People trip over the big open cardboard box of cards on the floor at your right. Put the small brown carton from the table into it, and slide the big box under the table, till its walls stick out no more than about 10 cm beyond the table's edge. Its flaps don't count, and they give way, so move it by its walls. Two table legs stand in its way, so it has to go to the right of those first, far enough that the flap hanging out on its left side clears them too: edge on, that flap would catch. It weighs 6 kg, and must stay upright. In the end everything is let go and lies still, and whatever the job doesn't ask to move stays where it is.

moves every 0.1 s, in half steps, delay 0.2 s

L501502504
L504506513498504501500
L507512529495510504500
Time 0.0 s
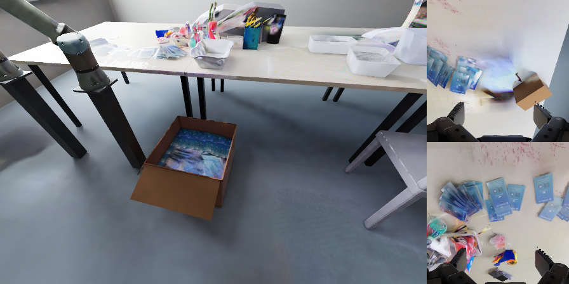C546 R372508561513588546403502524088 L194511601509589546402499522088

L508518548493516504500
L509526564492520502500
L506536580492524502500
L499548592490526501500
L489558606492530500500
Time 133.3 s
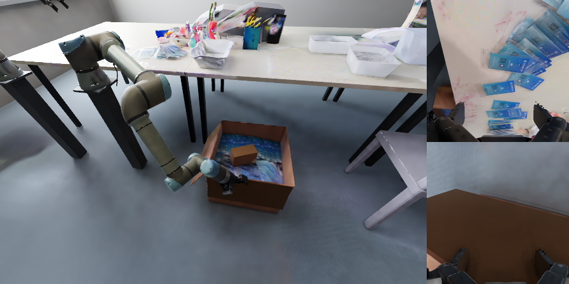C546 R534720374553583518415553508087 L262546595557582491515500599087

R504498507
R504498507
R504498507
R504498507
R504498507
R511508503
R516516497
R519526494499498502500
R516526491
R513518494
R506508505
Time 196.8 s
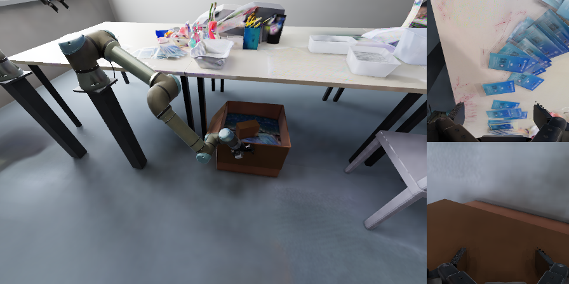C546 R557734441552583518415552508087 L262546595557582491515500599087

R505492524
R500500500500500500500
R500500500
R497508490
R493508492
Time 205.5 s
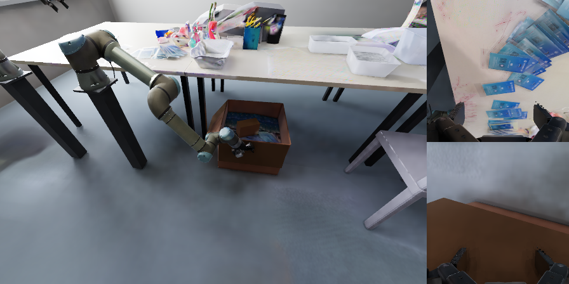C546 R558735445553583518415552508087 L262546595557582491515500599087

R507490508
R505490511
R506490513
R507488515
R508490519
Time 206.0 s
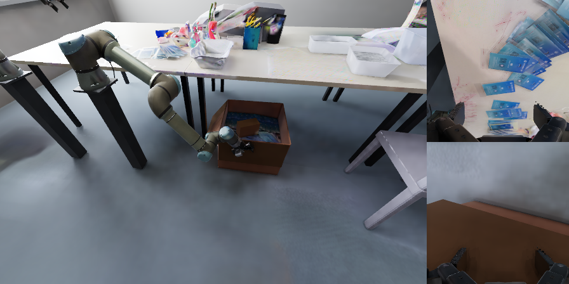C546 R557735446552583518415552508087 L262546595557582491515500599087

R506488521
R507488523
R507488523
R507490523
R507490523
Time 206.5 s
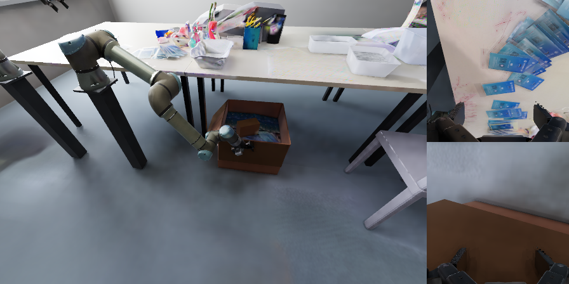C546 R558734447552583518415552508088 L262546595557582491515500599087

R508490525
R508490525
R508490525
R507490523
R505490524
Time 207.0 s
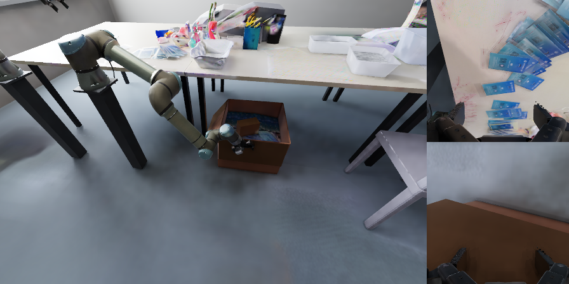C546 R558733449552583517415552508088 L262546595557582491515500599087

R506488525
R508488525
R500500500500500500500
R500500500
R499506490
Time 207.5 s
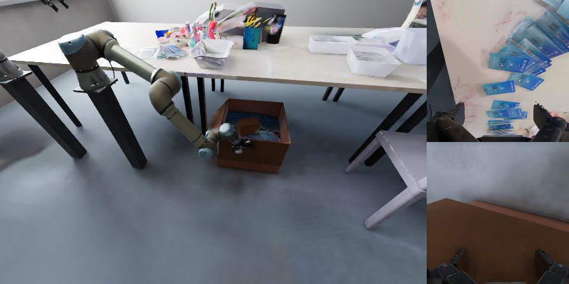C546 R558732450552583518415552508087 L262546595557582491515500599087

R500504494
R499506496
hold
hold
hold
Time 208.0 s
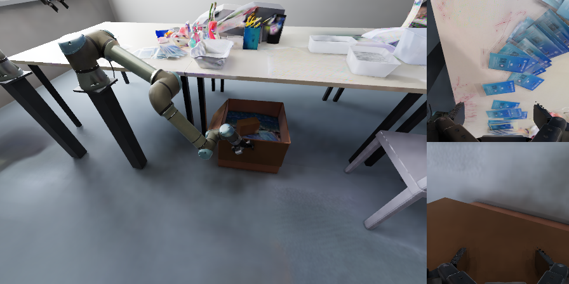C546 R558733449553583518415552508087 L262546595557582491515500599087

hold
R500500506500498500500
R501498510
R500496515
R504492511
R507488508
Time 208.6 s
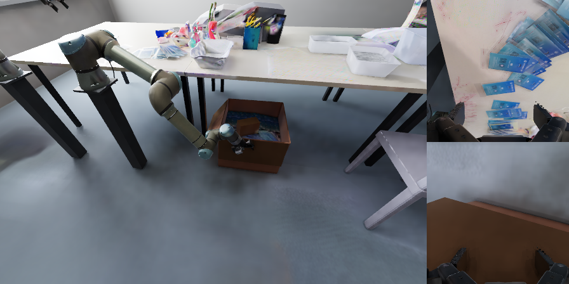C546 R558733449552583518415552508087 L262546595557582491515500599087

R507488510
R506488513
R507486517
R508488519
R508488520
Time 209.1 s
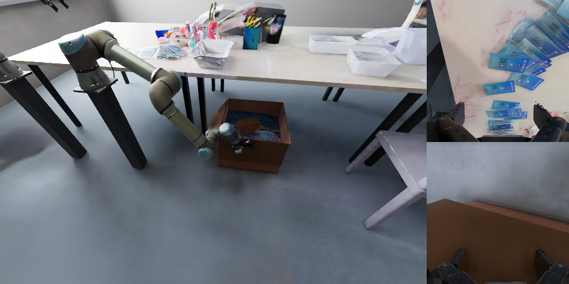C546 R558733450552584517415551508087 L262546595557582491515500599087

R509488522
R509486522
R509488522
R509488522
R507488523
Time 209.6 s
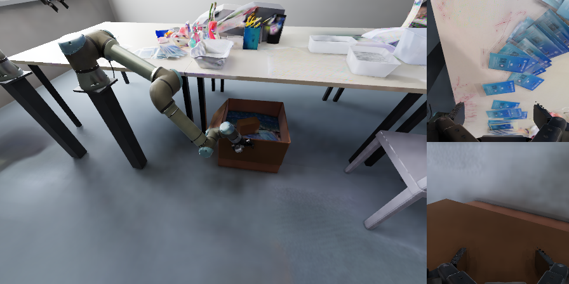C546 R558731451552584517415551508087 L262546595557582491515500599087

R507486523
R508486525
R510488524501496498500
R510488524
R509488522
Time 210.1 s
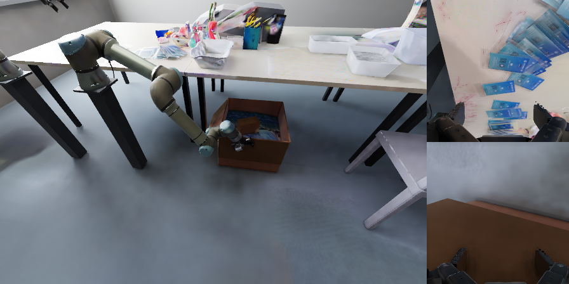C546 R558730453552584517415551508087 L262546595557582491515500599087

R505490524
R506490525
R508488525
R508488525
R507488523
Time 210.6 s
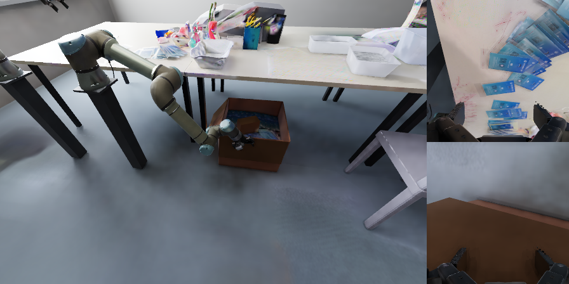C546 R559729455552583517415552508087 L262546595557582491515500599087

R507488523
R507488523
R507488523
R508488525
R510488524
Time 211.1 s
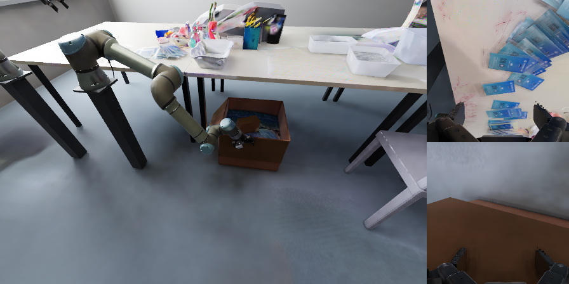C546 R559728456552583517415552508087 L262546595557582491515500599087

R508488525
R507488523
R507488523
R509488522
R508488525
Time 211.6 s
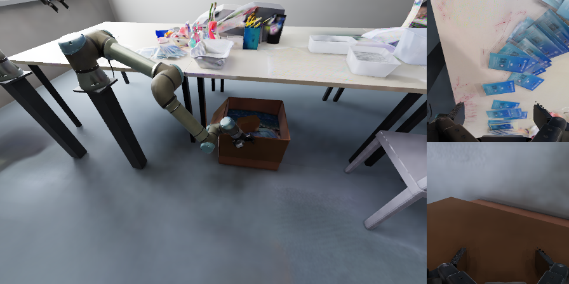C546 R559727458552583517415552508087 L262546595557582491515500599087

R508488525
R500500500500500500500
R500500500
R496508489
R497506490
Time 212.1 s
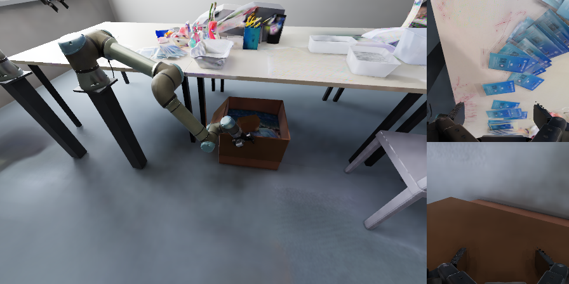C546 R559727459552583518415552508087 L262546595557582491515500599087

R498504492
hold
hold
R504496499
R504496499
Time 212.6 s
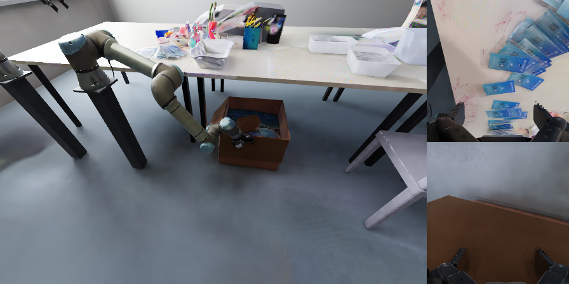C546 R559728458552584518415551508087 L262546595557582491515500599087

R504496505
R501496510501496498500
R502494512
R504492511
R505490509
R505490511
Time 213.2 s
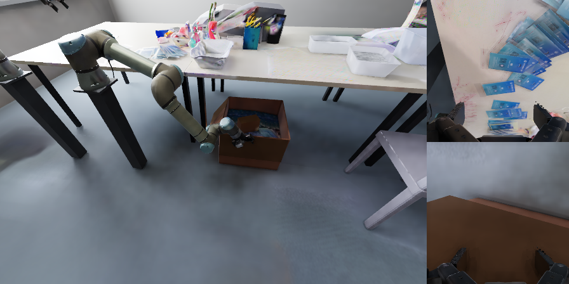C546 R559728459552583519415552507087 L262546595557582491515500599087

R506490513
R505490515
R505490517
R506488521
R507490523
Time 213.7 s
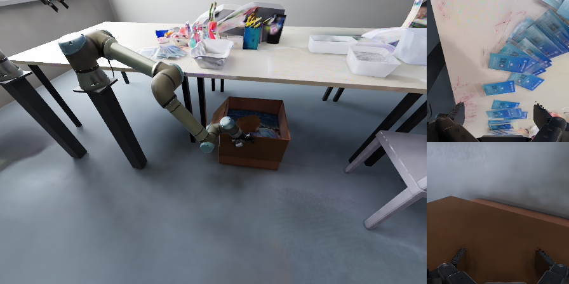C546 R559727459552583518415552508087 L262546595557582491515500599087

R506488525
R505488524
R505488524
R505490524
R506490525
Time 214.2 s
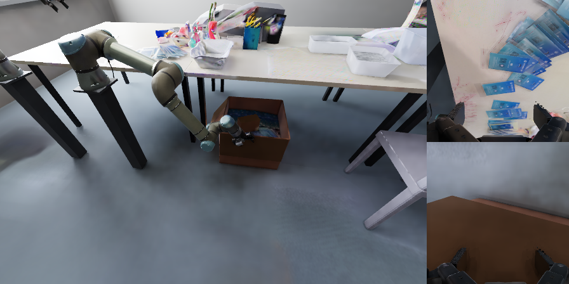C546 R559726460553583518415552508087 L262546595557582491515500599087

R506490525
R506490525
R506490525
R506490525
R506490525
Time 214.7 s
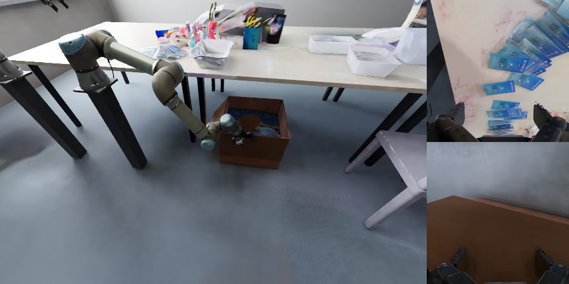C546 R560724462553583518415552508087 L262546595557582491515500599087

R504490526
R503490524
R500500500500500500500
hold
R499508490
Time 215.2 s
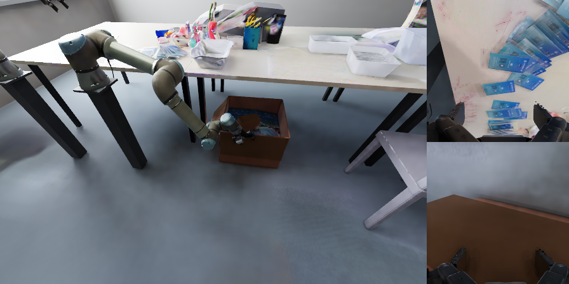C546 R560724463552583518415552508087 L262546595557582491515500599087

R497508490
R496508495
hold
hold
hold
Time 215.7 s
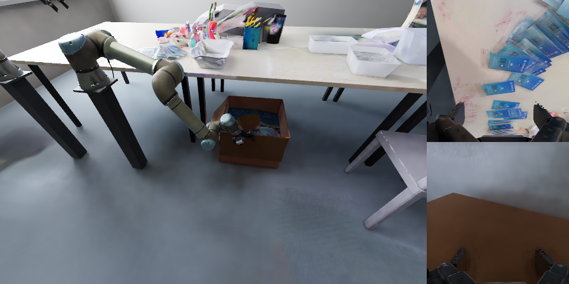C546 R560724462553583518415552508087 L262546595557582491515500599087

R500502506
R501500510
R502496512
R502496512
R503494510
R505490511
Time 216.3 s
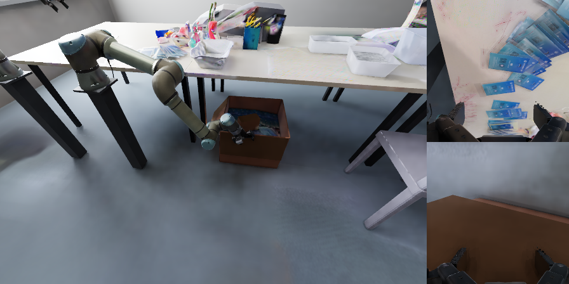C546 R559725463552583518415552508087 L262546595557582491515500599087

R507488515
R507488517
R506488519
R506488521
R507488523
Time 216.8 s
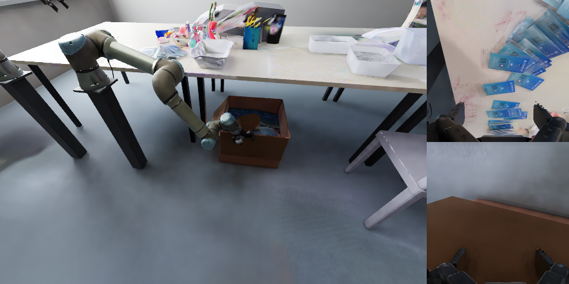C546 R559724464552584517415552508088 L262546595557582491515500599087

R506488521
R505488524
R505488524
R506490521
R506490521
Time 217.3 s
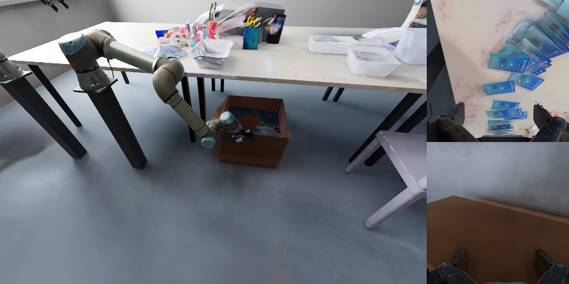C546 R559723465552584517415552508088 L262546595557582491515500599087

R506490519
R505490522
R500500500500500500500
R500500500
R499506490
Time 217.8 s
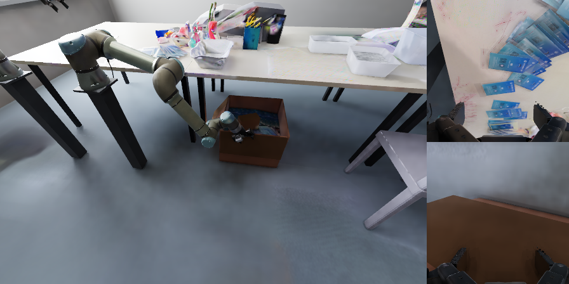C546 R559723466552584517415551509087 L262546595557582491515500599087

R500506492
R500504494
hold
hold
hold
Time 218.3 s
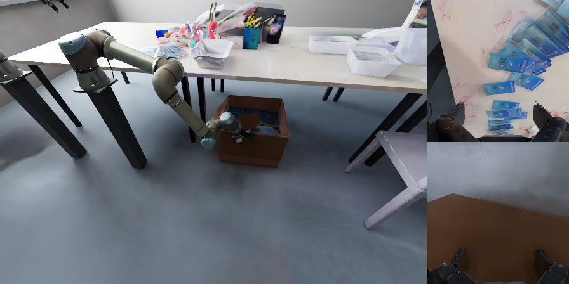C546 R559724465552584517415552509087 L262546595557582491515500599087

R499490496
R497478490
R500466485
R504462484
R504464486
R502464487
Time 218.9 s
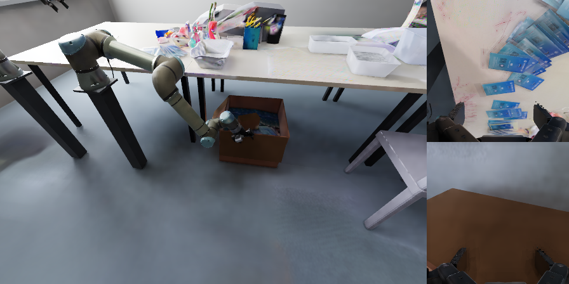C546 R558721463552584517414551509087 L262546595557582491515500599087

R502468487
R502468487
R502468487
R502464485
R502464485499498498500
